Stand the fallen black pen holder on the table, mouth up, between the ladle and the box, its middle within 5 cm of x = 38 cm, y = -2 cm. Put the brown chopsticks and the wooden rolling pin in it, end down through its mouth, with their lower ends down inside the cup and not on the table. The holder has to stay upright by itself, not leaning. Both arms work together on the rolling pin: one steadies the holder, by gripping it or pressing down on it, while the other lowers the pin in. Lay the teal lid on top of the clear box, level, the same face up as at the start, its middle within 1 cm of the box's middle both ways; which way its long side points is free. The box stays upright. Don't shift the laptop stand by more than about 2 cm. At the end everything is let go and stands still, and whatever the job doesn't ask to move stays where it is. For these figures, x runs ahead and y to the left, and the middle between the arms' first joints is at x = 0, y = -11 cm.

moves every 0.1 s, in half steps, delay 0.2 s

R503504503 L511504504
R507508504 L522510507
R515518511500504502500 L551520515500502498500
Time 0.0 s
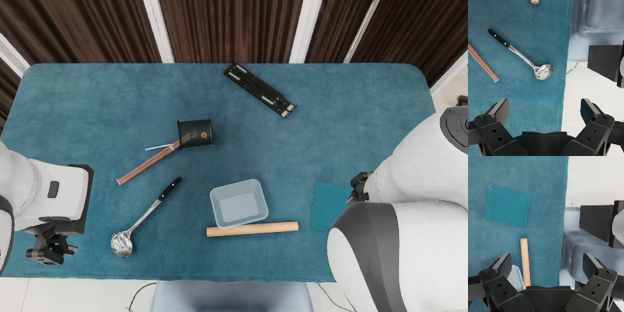C566 R556643278502600495503495400085e559555164 L429637279499600502502502400085e433555160

R522528515501504504500 L575532521499504496500
R525532517501506504500 L579536522499504494500
R529540518499504504494 L586544523496502493494
R531544519499504504494 L588548524496502493494
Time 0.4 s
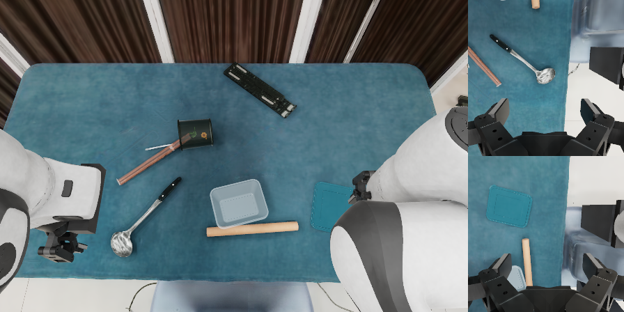C566 R557644279501600496502496400085e559554165 L435638281499600502500502400085e433555161

R532546521499504506494 L592550526496502493494
R526540516 L575540521497500495500
R526540516 L577540523497500495500
R526540516501502504500 L582538524498500492500
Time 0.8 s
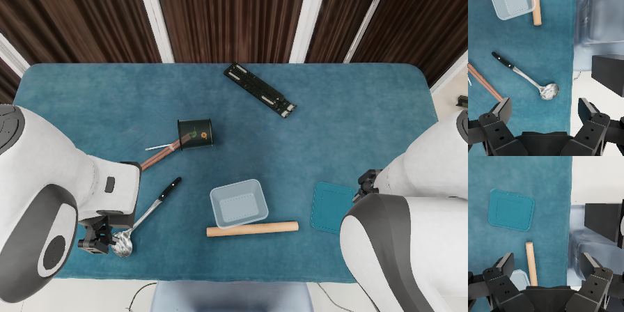C566 R560648282499600497498497400079e559553168 L446644284501600502497502400079e433552167

R529542520501502504500 L591538528498502492500
R526538514 L575532523496500493500
R528540514499502504494 L580534524496500493494
R528540516499502506494 L585536527496500493494
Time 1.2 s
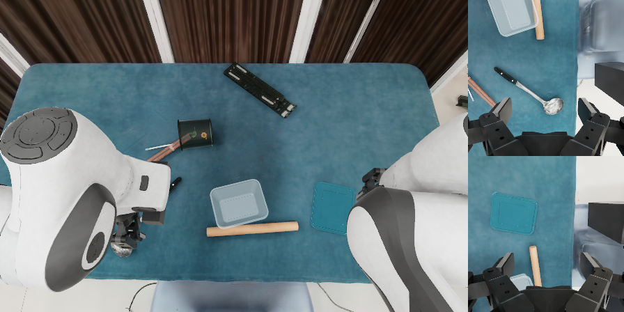C566 R563652284497600497496497400079e559551172 L457649287503600502495502400079e433550173

R531544517501502506494 L594540531496502493494
R524538515 L580534524497502495500
R524540515499502506500 L582536526496500493500
R522540515499502506500 L586538527496500493500
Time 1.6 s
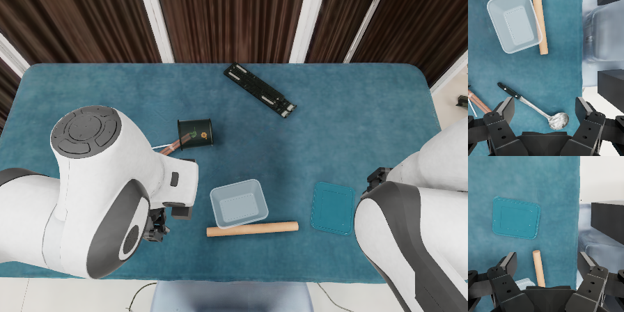C566 R567656286496600498494498400073e560550176 L467653290505600502493502400073e434548181

R525544519502504508500 L593542529496500493500
R520538516502502508500 L579536522496500493500
R521538518500502508494 L584538523496500493494
R521540518500504508494 L586538525496500493494
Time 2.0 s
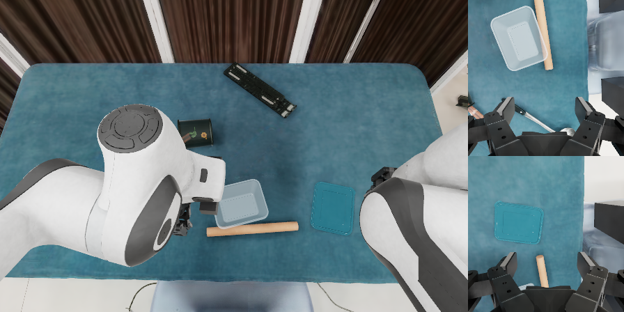C566 R571660288494600499492498400072e560549180 L478657293507600501490502400072e436547189

R523542521500504510494 L595540527496502493494
R519536518500504508500 L579536522496500493500
R521536520500504508500 L584538523494500493500
R522536524502504508500 L586540525494500491500
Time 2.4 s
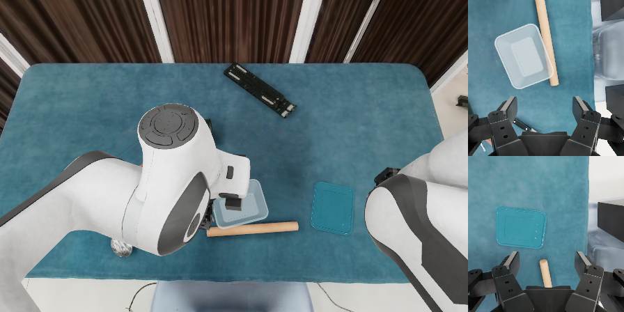C566 R574664290492600499490499401066e561548185 L488661296509600501488502401066e439547198

R525538527502504508500 L595542527496502491500
R522532524502502508500 L581536522496500493500
R524534523500504508494 L584538523496500493494
R524536525500504508494 L586540525496500493494
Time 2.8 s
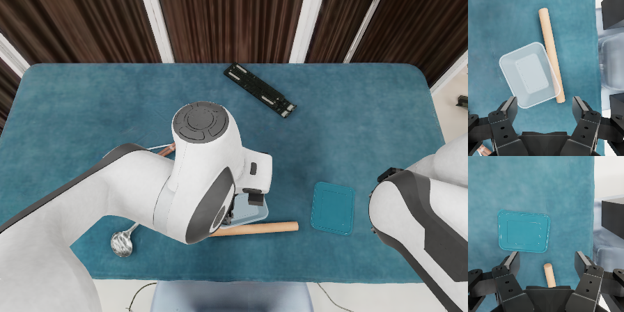C566 R577668292490600500487499401066e562547190 L499666299511599500486501401066e442548207

R527540527502504508494 L593542527497502495494
R524536523501504506500 L577538523
R524538523501504506500 L580540524497502497500
R524538523502504508500 L581542528499502496500
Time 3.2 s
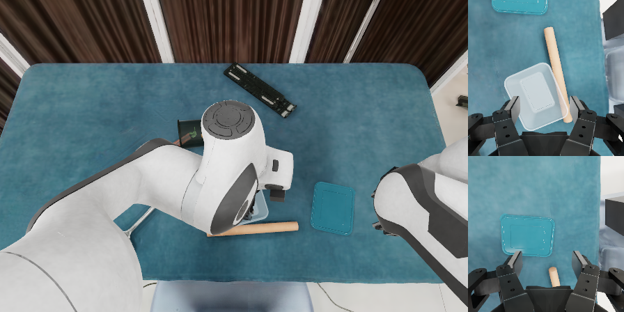C566 R580672294488599501485499401060e563547195 L510670301514599498484501401060e445550216

R527540527502504508500 L588544533
R523534521501502506500 L574538528500502498500
R526536523499502506494 L578540527500502498494
R524538525501504506494 L581542528499504496494
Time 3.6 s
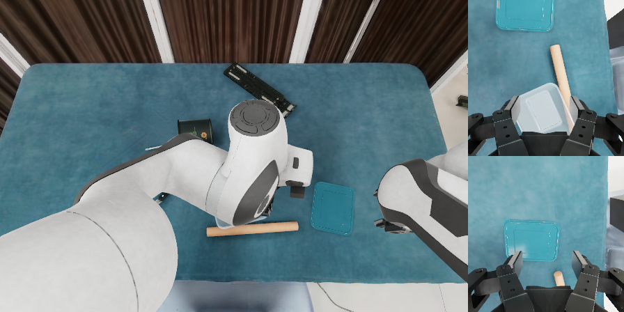C566 R583676296485599502483500402060e564547201 L521675304517599497483500402060e449554225

R527540527502504508494 L585544531499504496494
R524536523501504506500 L574540528
R523534521 L570538525
R519532520501502504500 L561534523500500498500
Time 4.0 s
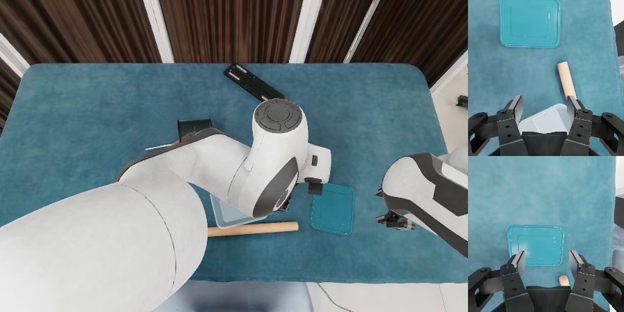C566 R586679298483598503480500402054e564548207 L531679307519598496480500402053e453558232

R517528519 L555530522
R516526517 L548526520
R514524515501502504500 L541524519502500500500
R514522515 L535522516
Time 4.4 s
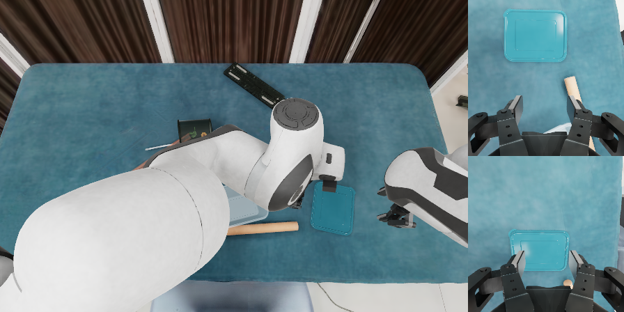C566 R588682300482598503479499402053e565548212 L540683309520598495479500402053e457563238

R511518512 L524518513
R511516512 L519516512
R509516510 L519516512
R509516510 L521516511500500502500
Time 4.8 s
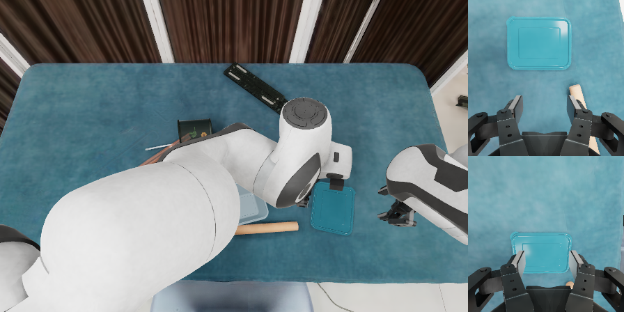C566 R590684301481598503478499402053e565549215 L544684311521598495478500402053e459565241

R511518512503500503500 L523518511
R511518510 L521518510
R511516510 L514516509
R508514508 L508514506
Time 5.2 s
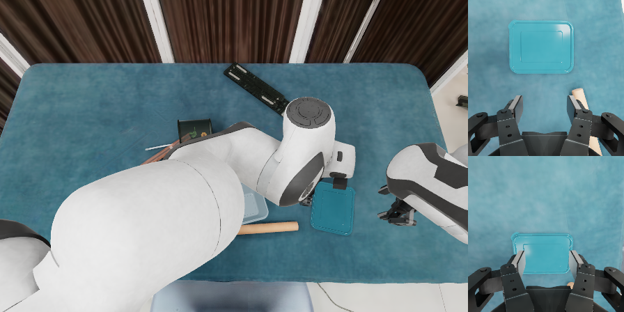C566 R590684302481598504478499402053e565549216 L546685311521598495478500403053e460567242

R506512507 L504512507
R506512507 L501510506
R506512507 L501510506
R505512505 L503510503
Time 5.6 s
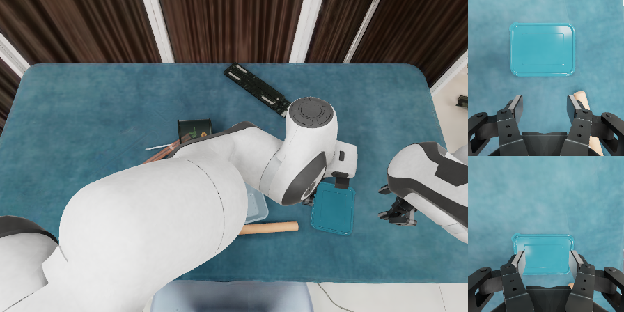C566 R590685302480598504478499402053e565549217 L547686312522598495478500403053e460568243

R505508505 L502508501
R503504503 L500504500
hold
hold
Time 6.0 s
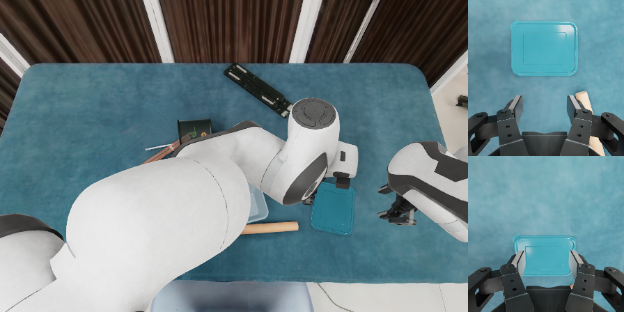C566 R591686303480598504478500402053e565550218 L548687313520598495478500402053e461568244

L498496499
hold
hold
hold
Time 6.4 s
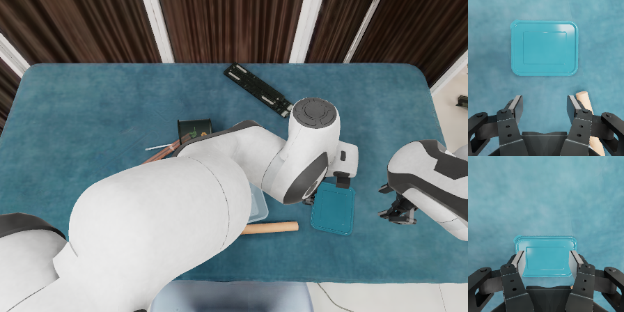C566 R591687303480598504478500402053e565550219 L548687313520598495478500402053e461569244

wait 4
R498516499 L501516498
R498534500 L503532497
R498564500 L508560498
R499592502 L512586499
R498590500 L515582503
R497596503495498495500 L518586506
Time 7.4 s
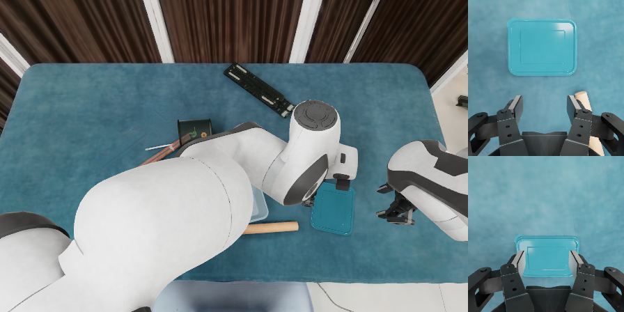C566 R591689303478597506478501403053e565551222 L548690312519598494478499403053e462570245

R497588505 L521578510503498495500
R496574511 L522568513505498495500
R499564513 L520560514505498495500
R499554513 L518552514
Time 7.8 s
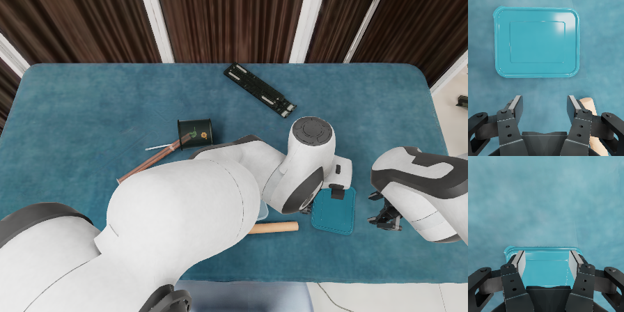C566 R590702302479598505478500403053e565554232 L548702310519598494478498403053e465575249

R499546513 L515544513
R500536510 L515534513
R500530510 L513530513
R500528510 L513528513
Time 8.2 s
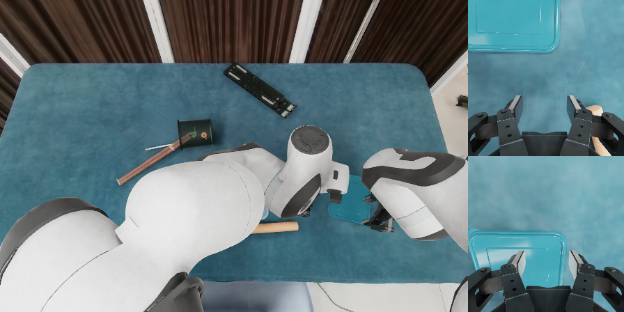C566 R590709303480598505478500402053e565558238 L550708310519598494478498403053e467579251

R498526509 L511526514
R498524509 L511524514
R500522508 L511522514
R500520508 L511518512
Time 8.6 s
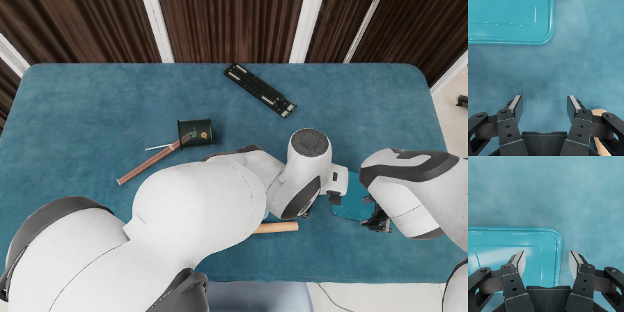C566 R589711303480598505478500402053e565559241 L550711310519598494478498403053e468580252

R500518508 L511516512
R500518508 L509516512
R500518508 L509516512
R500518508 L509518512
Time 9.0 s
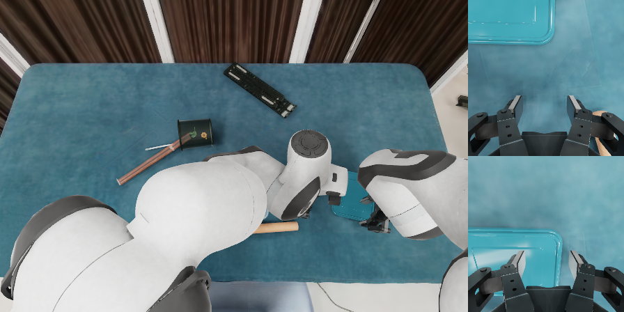C566 R589712303480598504478500402053e566560242 L550712310519598494478498403053e469581252

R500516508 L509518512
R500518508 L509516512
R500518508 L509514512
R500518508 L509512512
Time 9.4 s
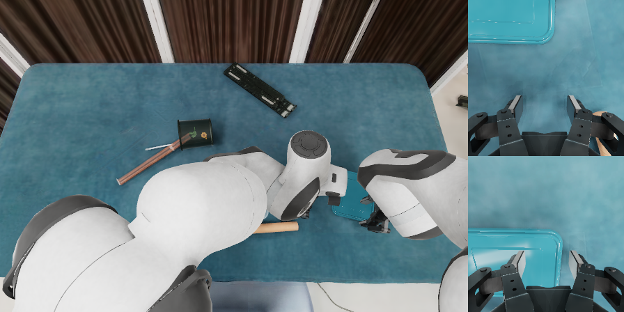C566 R589713303480598505478500402053e566560242 L550713310519598494478498403053e469582253

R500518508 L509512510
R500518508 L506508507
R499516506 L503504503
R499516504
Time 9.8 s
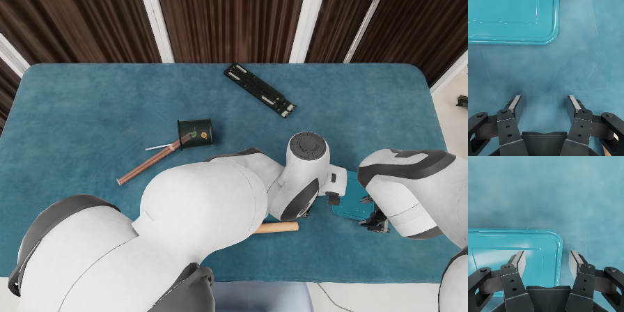C566 R589713304480598505478500402053e566560243 L551714312520598496478500402053e469583253

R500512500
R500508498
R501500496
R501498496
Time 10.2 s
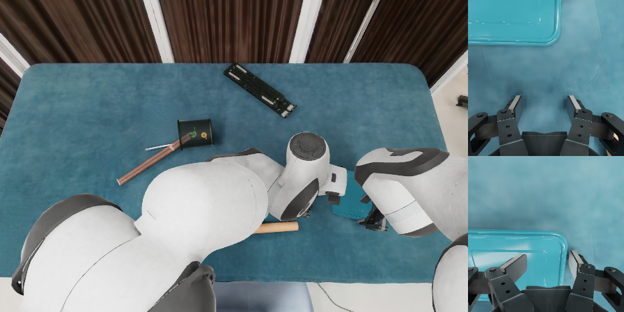C566 R589715305480598504478500402053e566561245 L551715312521598496479501402053e469583253

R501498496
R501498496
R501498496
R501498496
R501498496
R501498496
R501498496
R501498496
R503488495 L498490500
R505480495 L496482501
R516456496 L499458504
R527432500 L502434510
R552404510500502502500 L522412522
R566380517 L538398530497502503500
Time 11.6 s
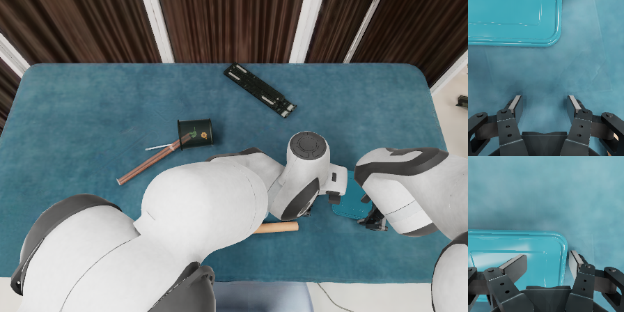C566 R590715305480598504479500402053e566561244 L552713313521598497479501402053e469583253

R576368525499506504500 L558396536495504503500
R578366527499508502500 L571400541494504501500
R564388518499506502500 L563424532494504501500
R547410507498506500500 L552448527
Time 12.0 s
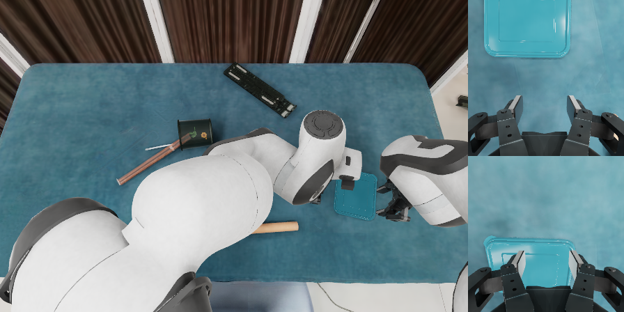C566 R601704310480598505479501402053e568559240 L557699318521598497478502403053e469580251

R523440494496504501500 L531480517
R505458486494504501500 L516500508
R495468481494504501500 L507508503
R495470479494504499500 L502508500
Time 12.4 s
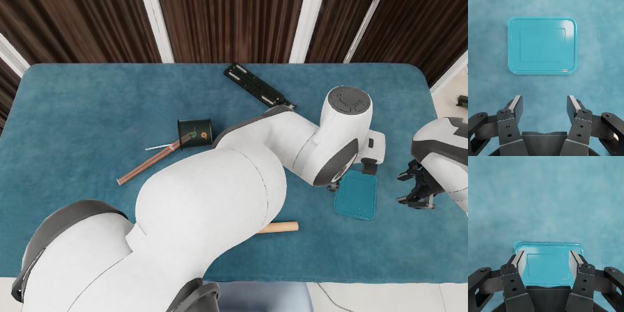C566 R609694314479598508478503403053e570557237 L565690322521598497477502403053e471582251

R497470478494504499500
R497470478494504499500
R496470482
R495474487
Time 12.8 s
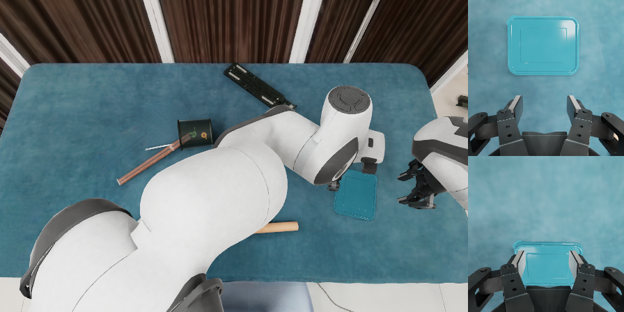C566 R609694314479598506477501403053e570557236 L565691323520598496477501403053e472583252

R493482489
R494494491
R494502493
R497508497
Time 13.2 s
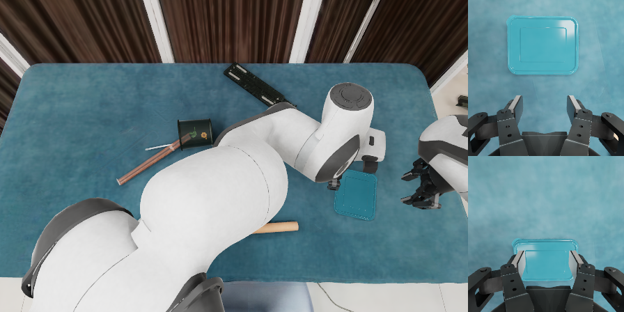C566 R609690312479598505476500403053e569555233 L565691323520598495477500403053e472583252

R500508502
R503506505
R505504505
R505504505
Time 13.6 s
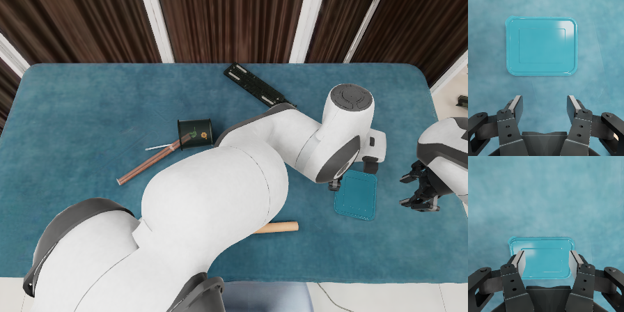C566 R608690311479598505476500403053e569555232 L565691322520598495477499403053e472584252

R505504505
R505504505
R505504505
R503504503
R503504503
R503504503
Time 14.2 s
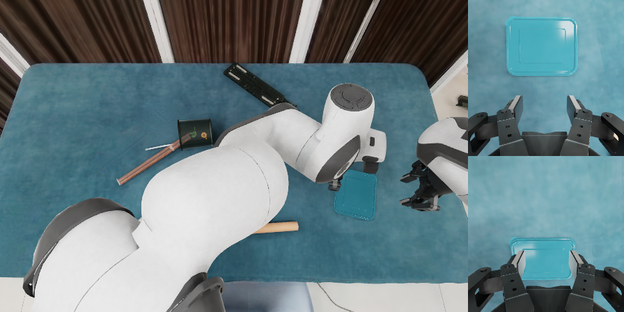C566 R608690311479598505476500403053e569555232 L565691322520598495477499403053e472584252

R501520506 L502512501
R502534508 L504526501
R499560515 L511552502
R496580519 L517574504
R493590524 L523584509
R493586524503496503500 L527582510
